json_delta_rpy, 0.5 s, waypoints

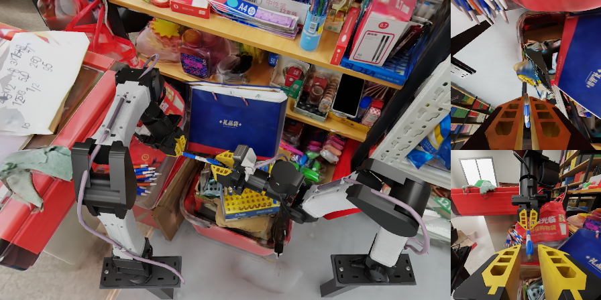R 236 103 180, 43 90 1, 90 -43 0, 24. L 286 209 163, -20 -37 -91, 90 -44 -2, 5. Camera -158 87 959, 49 0 -87, -1 -100 0

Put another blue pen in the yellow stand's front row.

{"right": {"rotation": {"roll": -0.2, "pitch": -0.1, "yaw": 0.0}, "grip": 0.00}, "left": {"position": {"x": 0.7, "y": -0.5, "z": 0.2}, "rotation": {"roll": -0.5, "pitch": 0.1, "yaw": -0.1}, "grip": 0.02}}
